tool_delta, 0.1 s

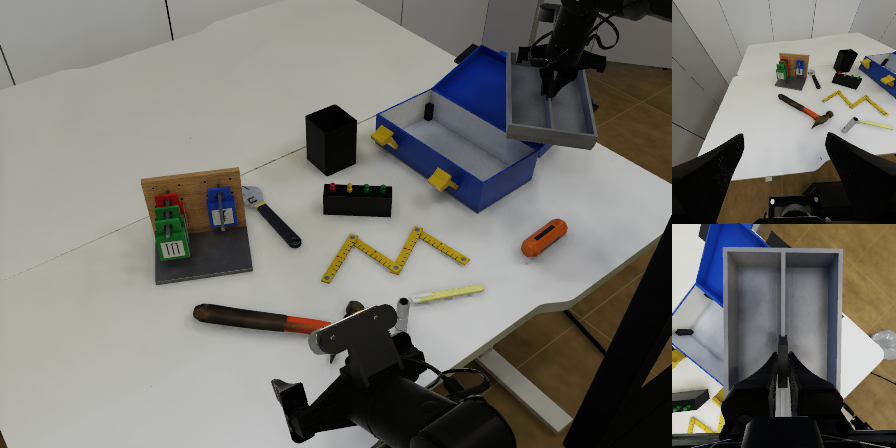R 382 611 1014, 3 95 31, 98 4 -19, 10. L -11 575 394, -49 53 69, 84 7 55, 100. Camera 803, 0 68 73, 100 0 0

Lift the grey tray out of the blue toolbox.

R479574492487503543490 L500500500
